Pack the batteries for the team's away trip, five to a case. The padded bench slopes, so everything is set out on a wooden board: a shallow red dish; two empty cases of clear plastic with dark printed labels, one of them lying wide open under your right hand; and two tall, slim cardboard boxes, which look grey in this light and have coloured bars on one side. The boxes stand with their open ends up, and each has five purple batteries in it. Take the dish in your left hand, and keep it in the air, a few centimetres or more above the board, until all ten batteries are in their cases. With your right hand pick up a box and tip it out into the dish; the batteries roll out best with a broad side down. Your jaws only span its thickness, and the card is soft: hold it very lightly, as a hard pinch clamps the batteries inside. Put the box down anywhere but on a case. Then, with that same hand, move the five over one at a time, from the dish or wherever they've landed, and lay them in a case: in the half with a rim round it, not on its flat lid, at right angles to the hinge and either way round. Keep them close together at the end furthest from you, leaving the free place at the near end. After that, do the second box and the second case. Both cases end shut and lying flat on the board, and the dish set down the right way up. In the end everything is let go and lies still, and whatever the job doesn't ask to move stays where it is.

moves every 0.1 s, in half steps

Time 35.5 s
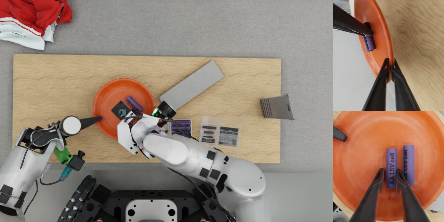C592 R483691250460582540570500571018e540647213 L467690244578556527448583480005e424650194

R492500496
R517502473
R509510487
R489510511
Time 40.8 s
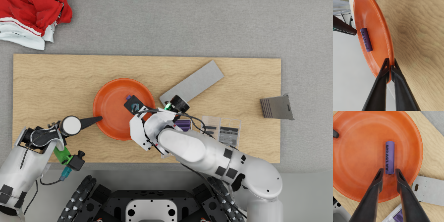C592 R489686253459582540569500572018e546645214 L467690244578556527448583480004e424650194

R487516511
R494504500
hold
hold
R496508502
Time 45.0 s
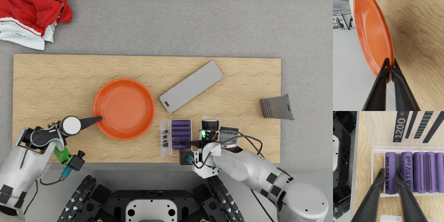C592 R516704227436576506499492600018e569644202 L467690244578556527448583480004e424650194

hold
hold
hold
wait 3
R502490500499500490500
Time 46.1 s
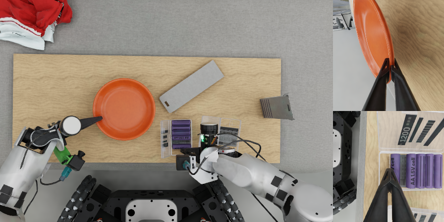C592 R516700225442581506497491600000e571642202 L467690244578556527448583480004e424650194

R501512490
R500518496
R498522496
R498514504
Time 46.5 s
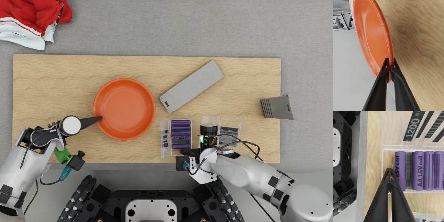C592 R516704224443582505497492600000e570643202 L467690244578556527448583480004e424650194

R499506512
R497500514
R497500512
R500478504500506502500
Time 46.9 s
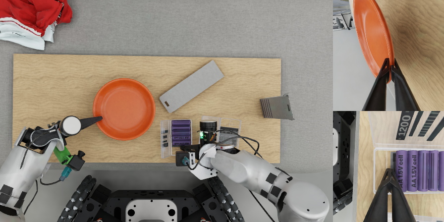C592 R516703226443582506498492600000e570643202 L467690244578556527448583480004e424650194

R502456498500512502500
R498440506498542502500
R491428515496570502500
R473438511494582504500
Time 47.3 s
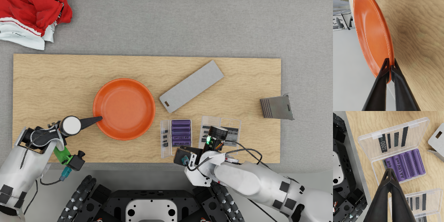C592 R515692228446581522529493596000e574640200 L467690244578556527448583480004e424650194

R474468505496554504500
R460468502494558506500
R437478513494590504500
R410490511494602508500e357614453
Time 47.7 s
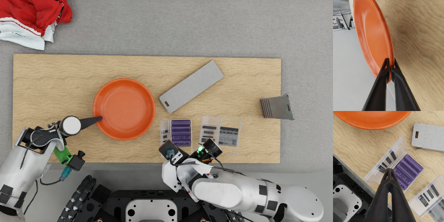C592 R506685231466581549577495563000e564649198 L467690244578556527448583480004e424650194

R420518506492590508500e337614402
R440544503489592511500e332584383
R476558495486560507500e391542410
R503554488488516503500
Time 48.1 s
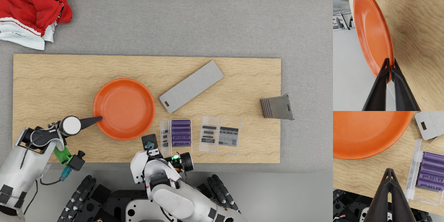C592 R497693233486582556597500523000e541663183 L467690244578556527448583480004e424650194

R526522499
R534498498e513502471
R550486499e520500463
R564484499
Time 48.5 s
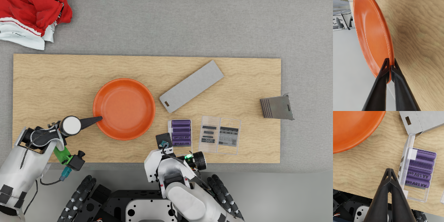C592 R504692233487582556597500523000e543663178 L467690244578556527448583480004e424650194

R564498501
R556512499e524496471
R546528500e512496469
R540540498
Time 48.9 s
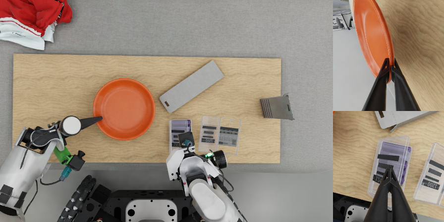C592 R517695233486582556597501523000e550662173 L467690244578556527448583480004e424650194

R530540498
R518536497
R508526498
R504516498
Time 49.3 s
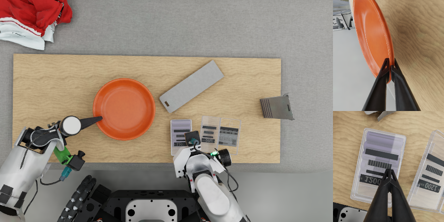C592 R521701233487582556597500523000e551661172 L467690244578556527448583480004e424650194

R500508500
R500506498
R502506496
R502506496
R500506496
R500506496
R502506496
R502506496
R500484496
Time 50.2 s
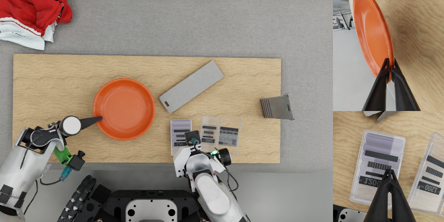C592 R521701233487582556597500523000e552661172 L467690244578556527448583480004e424650194

R500462496
R528452503514500503514
R558454507528500507507
R585474508536500508506
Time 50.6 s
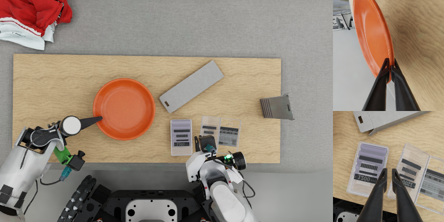C592 R529691235483572567597501523008e558658168 L467690244578556527448583480004e424650194

R601490509545500510500
R608498506544500508509
R606498506542500508507
R606498506543502510510
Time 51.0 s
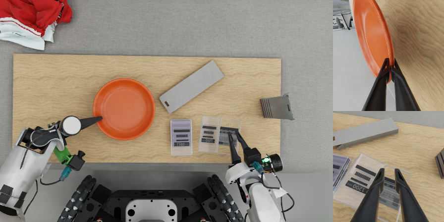C592 R551689238478543588597501524017e567652163 L467690244578556527448583480004e424650194

R607498508545502510508
R601496509542502508510
R595494509540502508506
R575496508530500506506
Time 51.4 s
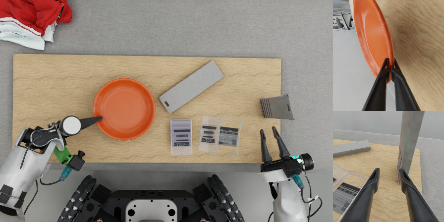C592 R571688239477512597597500523029e569652168 L467690244578556527448583480004e424650194

R554498507522500505500
R526498505512500503500
R506500502
hold
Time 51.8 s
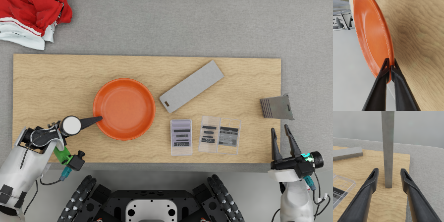C592 R577688240477504597597500523031e569653174 L467690244578556527448583480004e424650194

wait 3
R493500514
R490498531500502500500
R488496541
R488498543
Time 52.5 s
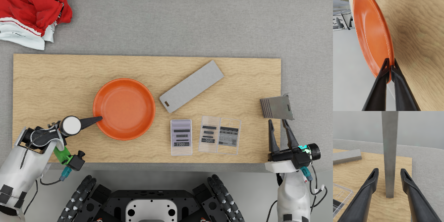C592 R575687245477504597597500523031e568654177 L467690244578556527448583480004e424650194

R490498539500500500495
R492500532500500500495
R495500516500500500495
R498500504500500500495
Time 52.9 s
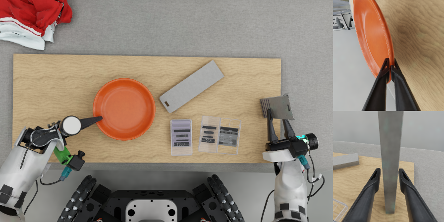C592 R573687252477503597597500523025e566654183 L467690244578556527448583480004e424650194

R500500500500500500495
R500500500500500500495
R500502500500500500495
R500502500500500500495
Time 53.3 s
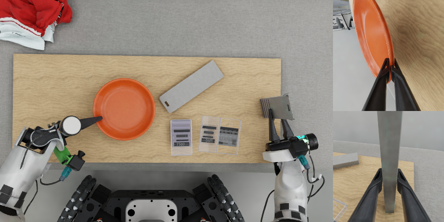C592 R573687251478504597597500522018e566654183 L467690244578556527448583480004e424650194

R500500500500500500495
R500500500500500500495
R500500500500500500495
R500500500500500500495
